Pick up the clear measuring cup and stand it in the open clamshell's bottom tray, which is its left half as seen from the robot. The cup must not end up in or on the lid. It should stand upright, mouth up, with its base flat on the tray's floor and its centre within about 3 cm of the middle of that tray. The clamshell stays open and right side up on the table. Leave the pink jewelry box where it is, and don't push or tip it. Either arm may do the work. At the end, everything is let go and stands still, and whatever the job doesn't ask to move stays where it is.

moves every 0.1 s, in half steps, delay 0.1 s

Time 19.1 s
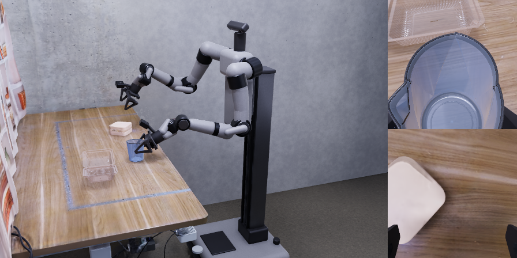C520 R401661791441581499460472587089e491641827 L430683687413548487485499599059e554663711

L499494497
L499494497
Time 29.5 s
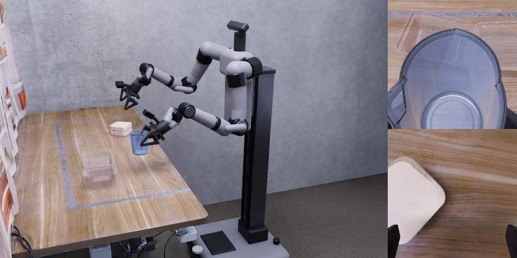C520 R401661791441581499460472587089e491641827 L440663658419547466462501592060e550661709

L511498487502496501500
L510496484
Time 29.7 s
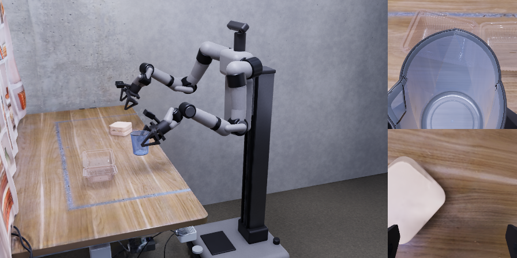C520 R401661791441581499460472587089e491641827 L441663657419547465461501592060e550662709

L512496483500496500500
L508498490
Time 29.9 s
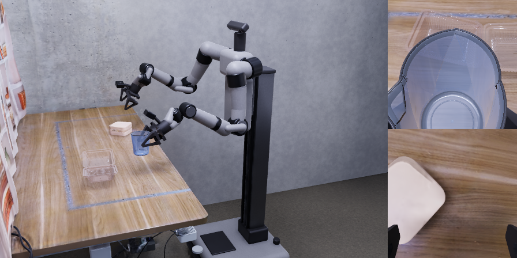C520 R401661791441581499460472587089e491641827 L441663656420547464459501591060e550662709

L506498496
L505498498
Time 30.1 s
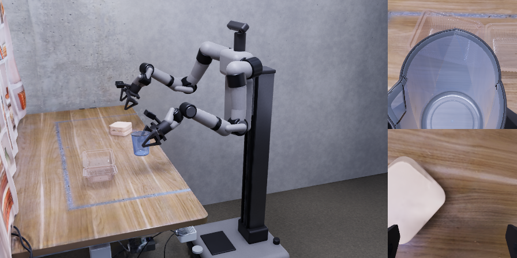C520 R401661791441581499460472587089e491641827 L442663656420547464459501591060e550662709

L505498498
L505498498
L505498498
L503498497
hold
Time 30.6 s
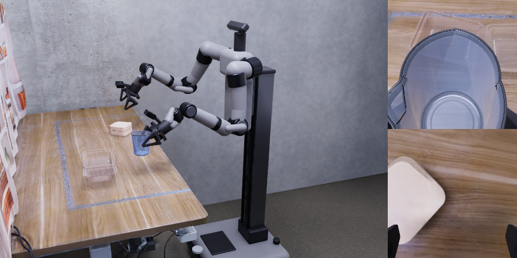C520 R401661791441581499460472587089e491641827 L442662655420547463459501591060e550662709

hold
hold
hold
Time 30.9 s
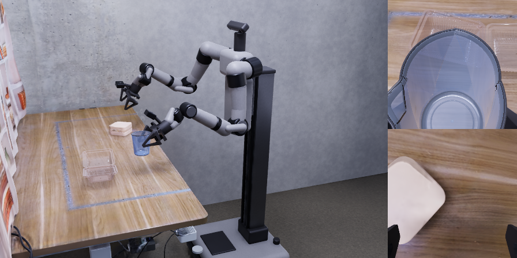C520 R401661791441581499460472587089e491641827 L442663655420547464459501591060e550662709

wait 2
B506499500
B511499500
B515499500
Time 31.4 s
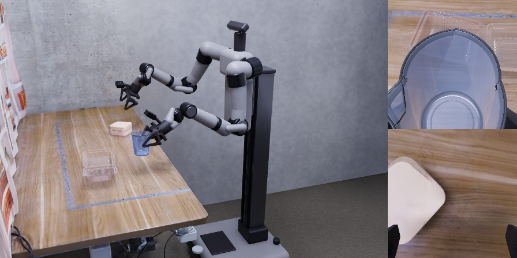C520 R400661791441581499460472587089e490641827 L441663655420547464459501591060e550662709

B518499500
B519499500
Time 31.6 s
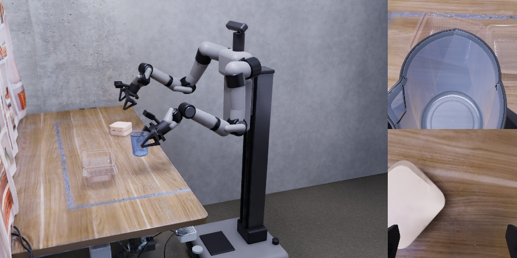C520 R398661790441581499460472587089e488641826 L439663654420547464459501591060e548662708

B519499500
B519499500
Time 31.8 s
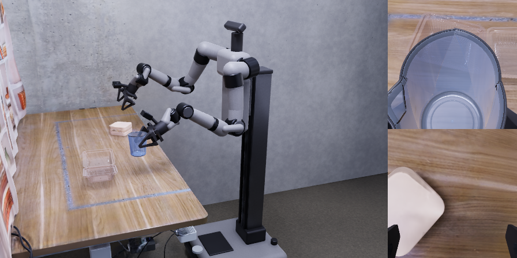C520 R396661789441581499460472587089e486641825 L437663653420547464459501591060e546662707

B519499500
B519499500
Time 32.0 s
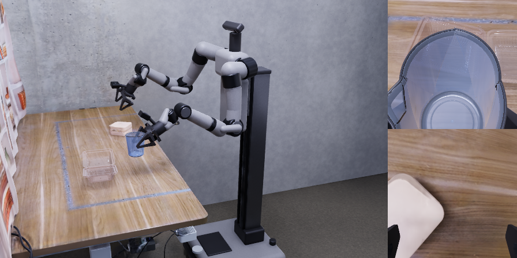C520 R393661788441581499460472587089e484641824 L435663653420547464459501591060e543662706

B514499500
B509499500
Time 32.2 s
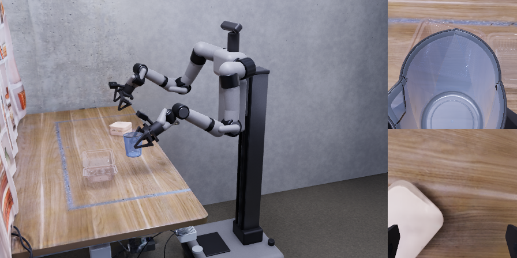C520 R391661787441581499460472587089e482641824 L433663652420547464459501591060e541662706

B505499500
hold
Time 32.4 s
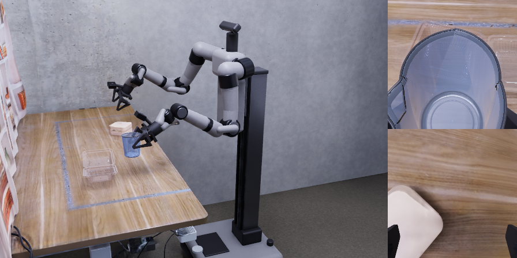C520 R390661787441581499460472587089e481641823 L432663652420547464459501591060e540662705

hold
hold
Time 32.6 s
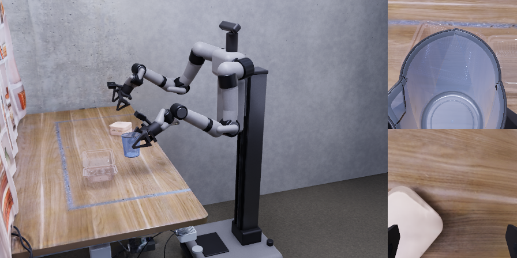C520 R390661787441581499460472587089e481641823 L432663652420547464459501591060e540662705

hold
L479496488
L458496476
L440492466
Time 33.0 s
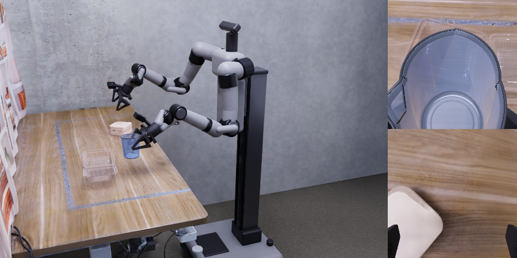C520 R390661787441581499460472587089e480641823 L429665649421549464459501591060e537660704

L429482466499502504500
L437486469
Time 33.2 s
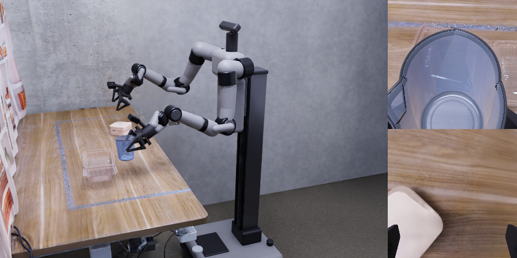C520 R390661787441581499460472587089e480641823 L423664646420548464459500591060e533657702

L439490469
L433492467
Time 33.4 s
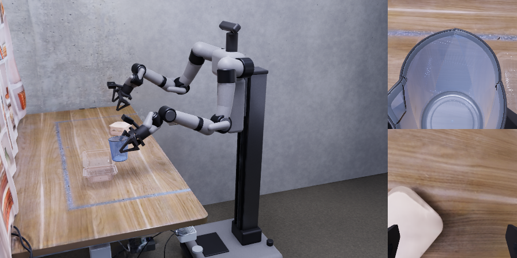C520 R390661787441581499460472587089e480641823 L419664643420548464459500591060e529654700

L435490468
L439500469
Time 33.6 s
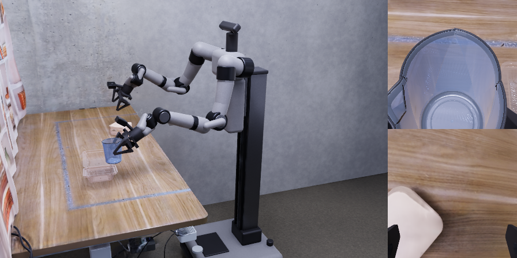C520 R390661787441581499460472587089e480641823 L411665639420548464459500591060e522649698

L441518468499502504500
L453526477
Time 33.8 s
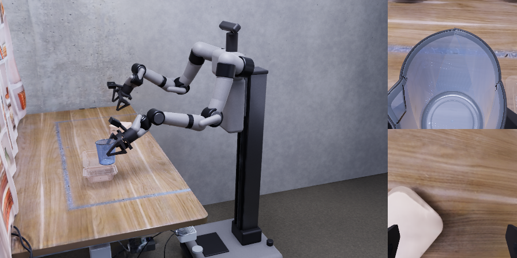C520 R390661787441581499460472587089e480641823 L405667636419547464459500591060e517644697

L472532490
L482530498
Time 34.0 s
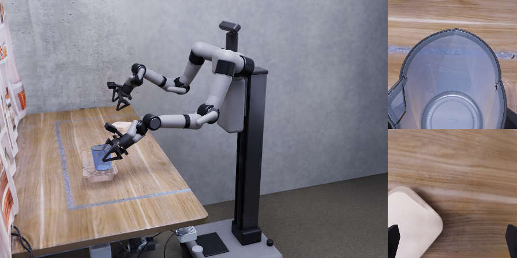C520 R390661787441581499460472587089e480641823 L402671634419547464459500591060e514641696

L491538501
L497526501
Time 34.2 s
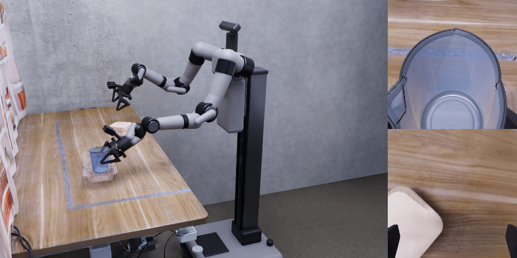C520 R390661787441581499460472587089e480641823 L402675634419547464459499591060e513640696

L496516501
L493510502
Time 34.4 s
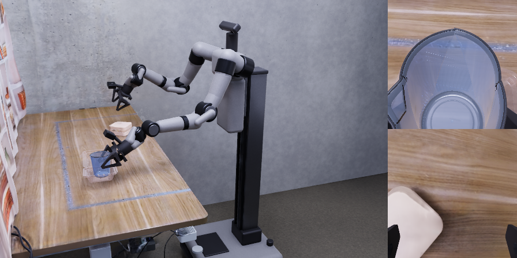C520 R390661787441581499460472587089e480641823 L402677634419547464459499591060e512639697

L497518503
L497518503
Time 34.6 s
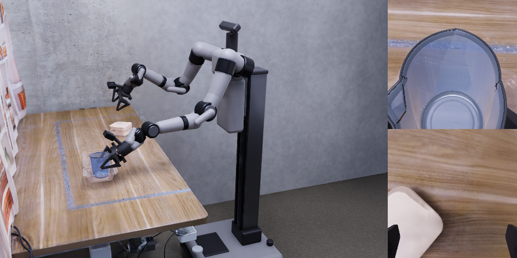C520 R390661787441581499460472587089e480641823 L402679634419547464459499591060e512639697

L496512501
L495506502
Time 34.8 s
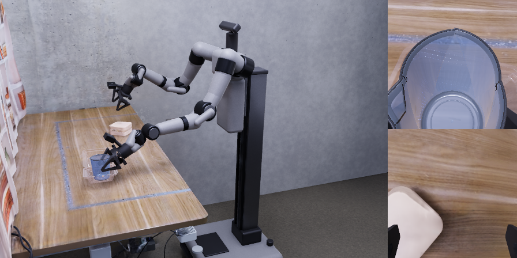C520 R390661787441581499460472587089e480641823 L402681634419547464459499591060e511638697

L495506502
L497510503
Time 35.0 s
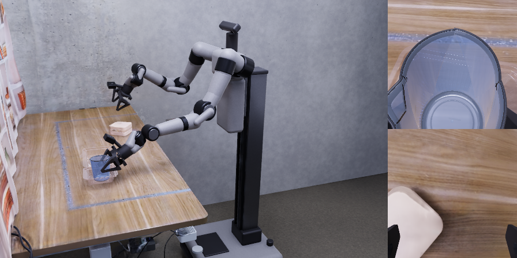C520 R390661787441581499460472587089e480641823 L402682634419547464459499591060e511638697

L497506503
L497498503
